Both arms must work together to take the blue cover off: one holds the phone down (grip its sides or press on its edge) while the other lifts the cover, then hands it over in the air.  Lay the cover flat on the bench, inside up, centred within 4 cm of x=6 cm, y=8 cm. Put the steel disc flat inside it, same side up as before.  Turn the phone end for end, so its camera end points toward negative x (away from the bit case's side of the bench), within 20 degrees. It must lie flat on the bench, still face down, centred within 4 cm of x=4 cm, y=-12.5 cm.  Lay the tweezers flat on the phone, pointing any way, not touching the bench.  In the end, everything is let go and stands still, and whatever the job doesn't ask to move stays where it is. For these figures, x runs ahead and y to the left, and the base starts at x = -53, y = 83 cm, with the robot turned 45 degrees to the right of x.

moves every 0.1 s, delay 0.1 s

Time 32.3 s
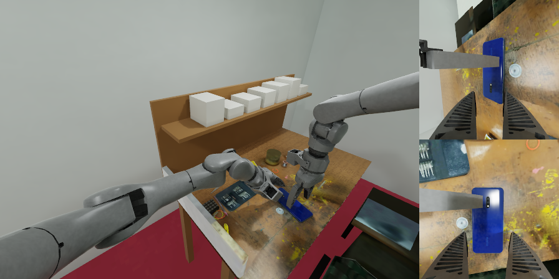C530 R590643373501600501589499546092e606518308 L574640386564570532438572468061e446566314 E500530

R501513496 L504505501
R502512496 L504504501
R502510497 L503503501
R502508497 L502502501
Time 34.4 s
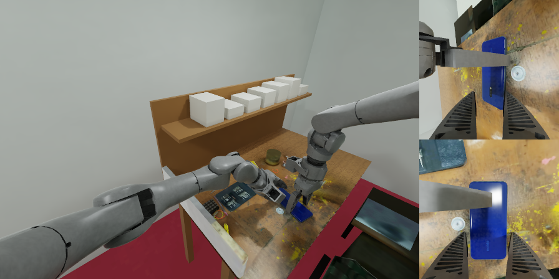C530 R590651371501600500589499545083e606521308 L577643386564570532438572468061e450566314 E500530

R501500501500500500460
R501500501500500500460
R501500501500500500460
L501501500
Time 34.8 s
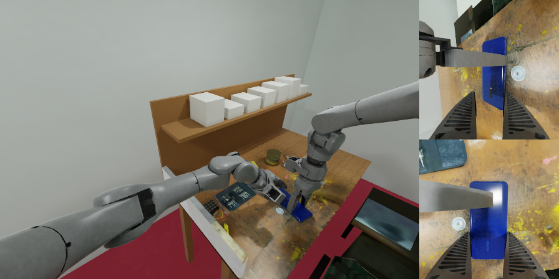C530 R590651371500600500589500546074e606521308 L577643386564570532438572468061e450566315 E500530

L502501501
L502501501
L502500501
L503500501
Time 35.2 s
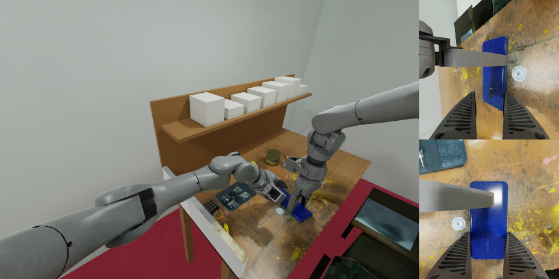C530 R590651371500600500589500546074e606521308 L577644387564570532438572468061e451565315 E500530

L503500502
R500498500 L503500502
R499497499 L503500502
R498496499 L502500501
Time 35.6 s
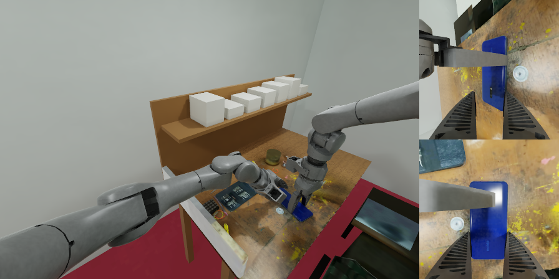C530 R591651372501600501589499546074e606521308 L578644387564570532438571468061e452565315 E500530

R497494499 L502500501
R497492499
R497491499 L501500500
R497493499
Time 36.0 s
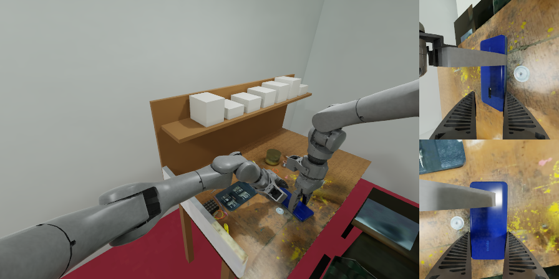C530 R591649372501600501589499546074e607520308 L579644388564570532438571468061e453565315 E500530

R498493500 L501501500
R499493499
R499493499
R499493500
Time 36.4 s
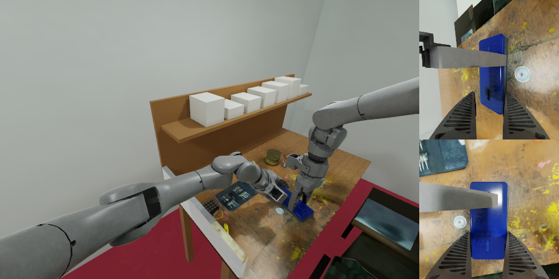C530 R590647371501600500589499546074e607519308 L579644387564570532438572468061e453565315 E500530

R499494500
R499496500
R499498499
R499498499
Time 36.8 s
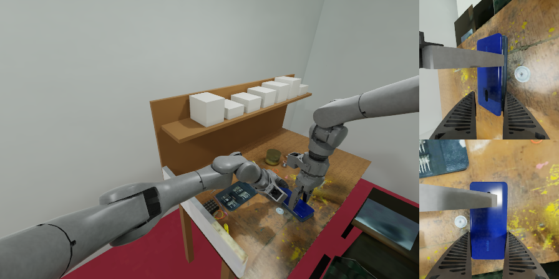C530 R590646371501600500589499546074e607519308 L579644388564570532438572468061e453565315 E500530

R499498499
hold
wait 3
R500498500 L488493494
R500496500 L477486487
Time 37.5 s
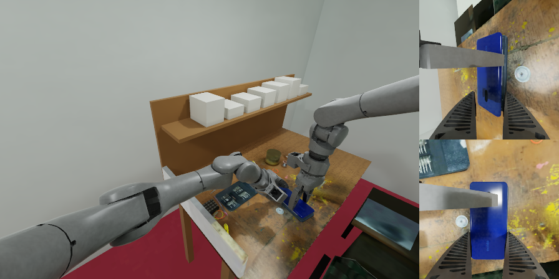C530 R590645371501600500589499546074e607518308 L579644387564570532438572468061e452565315 E500530

R500496500 L475487489
R499493500 L477486487501500496500
R498489500500500501490 L477481484501500493500
R497488500500500502490 L476482483501500494500
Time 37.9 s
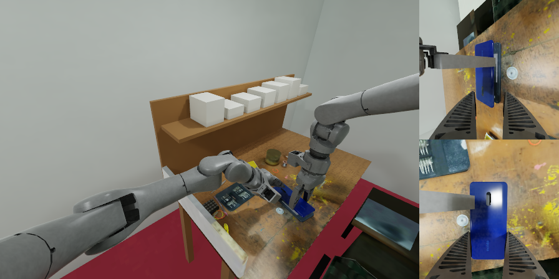C530 R590643371500600500589500546074e607517307 L570637382567567532440574470061e439569312 E500530

R495487499499501504490 L477482482501501493539
R495485499499502505490 L479479480502501491539
R496485500500503505490 L479479479502502490522
R492483499500504508490 L479479478502502489500
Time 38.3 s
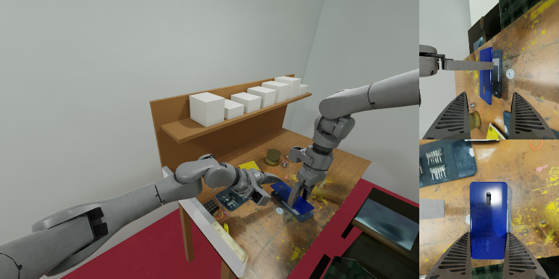C530 R587638370494600499590506544074e609515306 L562628375574558533449581473097e423572305 E500530

R486482497499505511490 L478478479502502488500
R489486498499504508490 L483486482501502491500
R487484498499505511490 L484488486501502491500
R479480496499507516490 L483482487503503488500
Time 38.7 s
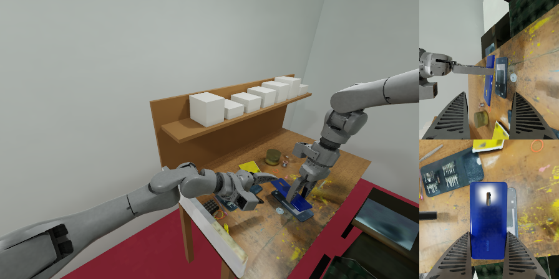C530 R582632368481598498591518538074e612514303 L555619369583545533461589477098e410574296 E500530

R478478496499508517490 L482484489503503488500
R476477496498508518490 L483489492502503489500
R476477496498508518490 L483490496502502489500
R477478496498509518490 L483490497502502489500
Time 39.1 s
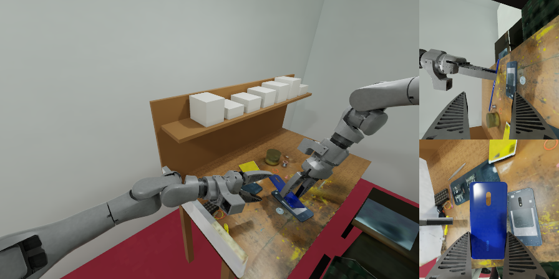C530 R573624365458591498587541527074e617515297 L549611366591528531476596483098e403573290 E500530

R476477496498509518490 L483490497502502489500
R477477496499508518490 L483490498502502489500
R477477495499508518490 L483490498502502488500
R476477496499508518490 L484489498503502488500
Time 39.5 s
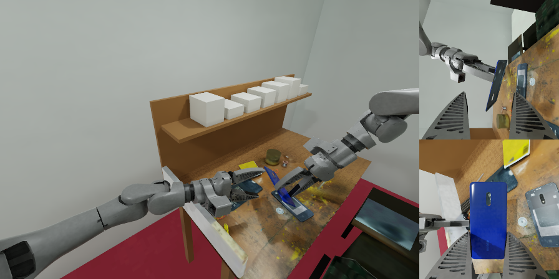C530 R564616362437578501577562516074e622519291 L543606365595511529492599487098e401573287 E500530

R476477496498508518490 L484489498503502489500
R476477495498508518490 L485488498502502489500
R476479494498508518490 L485487498502502489500
R477479494498508518490 L485487498503502488500
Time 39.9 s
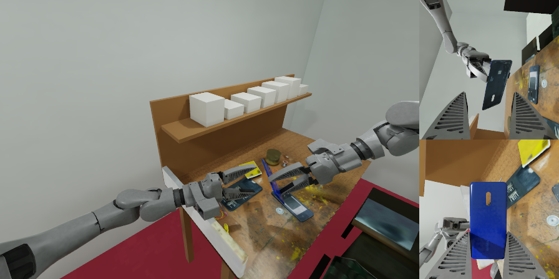C530 R554606360420560507560580506074e626523284 L537601364596494526508599491098e401574286 E500530

R480482494498507517490 L486488499503502489500
R484486494498506514490 L489490500502502491500
R487490495499506511490 L492490500501501493500
R492495497499503506490 L496494500500501496500
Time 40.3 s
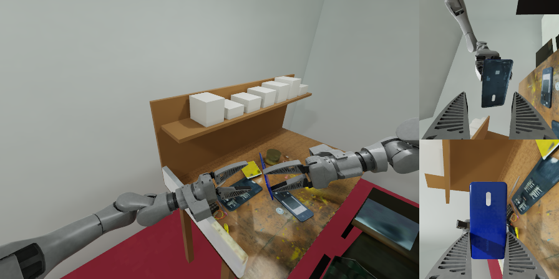C530 R546598357410541514541591499074e629528278 L532596363595479523522597495098e404576288 E500530

R494496498499502505490e501498496 L499498500
R493495499499503506490
R492492501501503505490
R494493500501502504490
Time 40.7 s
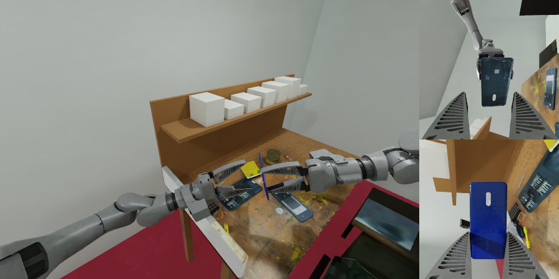C530 R543597356407534517534594496074e630529275 L531595363595477523525597494098e404576288 E500530

R496495500500501503490
R496495500500502503490e500495500
R496497500500502503490e500495499
R495491503501501503490
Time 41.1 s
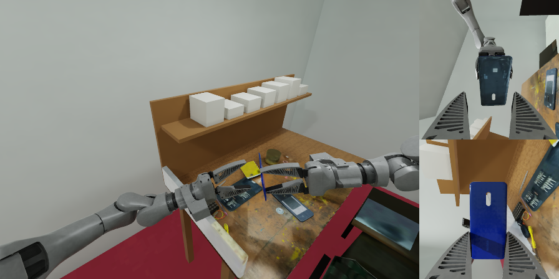C530 R541596355406530519529595494074e630529273 L531595363595477523525597494098e404576288 E500530

R495494502501501503490
R497497500
hold
hold
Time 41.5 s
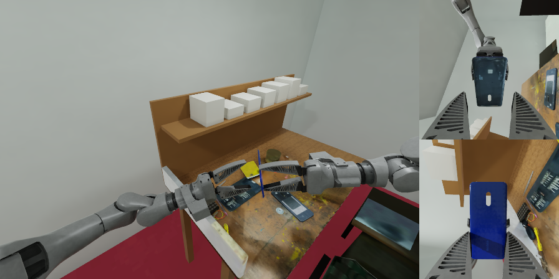C530 R540593355406527520526596495074e631529272 L531595363595477523525597494098e404576288 E500530

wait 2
L508498501
L515496503
L517494504
L514493504
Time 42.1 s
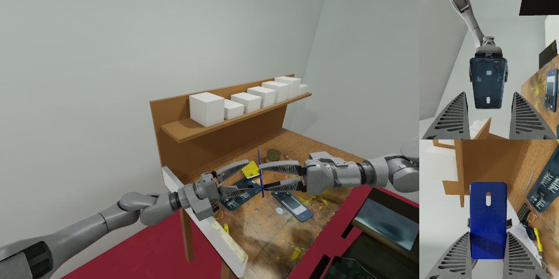C530 R540593355406527520526596495074e631529272 L534595363595478522524597494098e406577289 E500530

L511495503
L507496503
L506497503
L506497503
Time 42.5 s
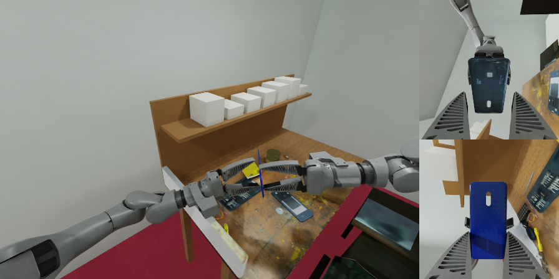C530 R540593355406527520526596495074e631529272 L538594364595477522524597494098e408577290 E500530

L506498503
L505498503
L506498503
L506498504
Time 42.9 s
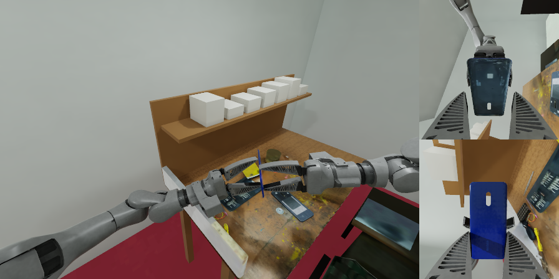C530 R540593355406527520526596495074e631529272 L540593364595477522524597494098e409578291 E500530

L503498503
L500499503
L499500503
L500500503
L500500503
hold
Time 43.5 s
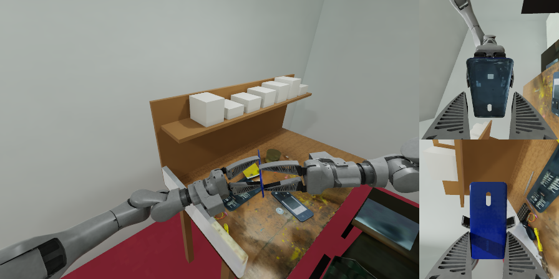C530 R540593355406527520526596495074e631529272 L542592365595477522525597494098e409578291 E500530

hold
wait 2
L500500500500500500460
L500500500500500500460
L500500500500500500460
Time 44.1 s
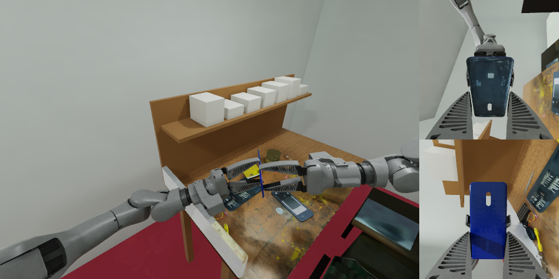C530 R540593355406526520526596495074e631529272 L542592365595477523525597494078e409578291 E500530

L500500500500500500460
L500500500500500500460
L500500500500500500460
R500500500500500500523
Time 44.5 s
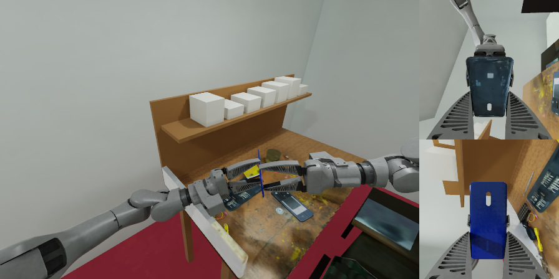C530 R540593355406526520526596495074e631529272 L542592365595477523525597494074e409578291 E500530

R500500500500500500523
R500501500500500500522
R500501501500500500505
hold
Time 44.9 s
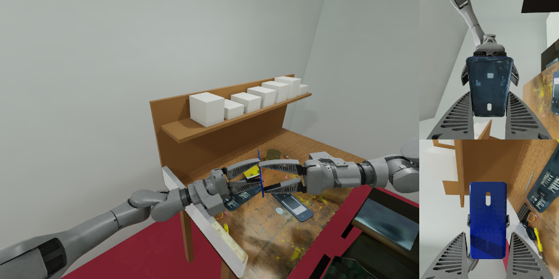C530 R540593355406526520526596495095e631529272 L542592365595477523525597494074e409578291 E500530

hold
hold
R511496498 L496501500
R521494496 L493502501
R523495498502498497500 L491506500501500504490
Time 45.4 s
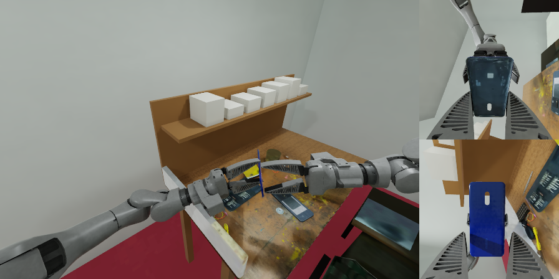C530 R542593355406527520526596495095e631529272 L541593365595477523525597494074e409578291 E500530

R521498499504496495500 L492510499501500508490
R515502502507493491460 L495512497502499513490
R511505505509491489460 L498514496503499516490
R509505507510490488465 L500515495503499518490
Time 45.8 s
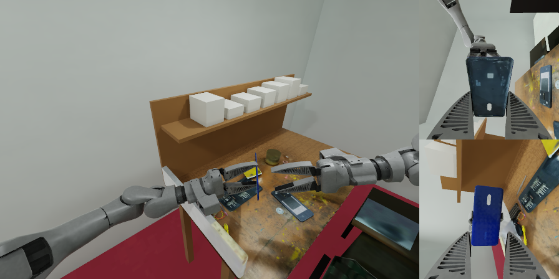C530 R550595354407534515535594503064e630527273 L539597365597490523511599496074e404574289 E500530

R508507508510490487491 L500516495502499519490
R508507508511490487500 L500515494503499519490
R508506508511490487500 L501514495503499519490
R507505508511490487500 L501512495503498518490
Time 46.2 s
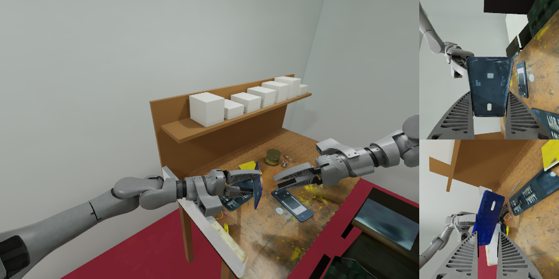C530 R554599356413549508550584521042e629523278 L539605363596516525484599499074e398569287 E500530

R507506507511489487500 L501511496503499518490
R507506507511489487500 L501512495503499518490
R507506507511490487500 L502512496503499518490
R507505508511490487500 L503513494503499518490
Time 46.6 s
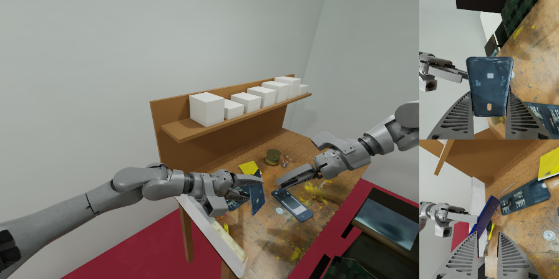C530 R558603358423564504560569540042e627519281 L539612361587540528458591501074e397566288 E500530

R507505507511489487500 L504511495504499519490
R507506507510489487500 L504510496504500518490
R507507507510490487500 L505509496503500518490
R508508506511490487500 L504510497503499518490
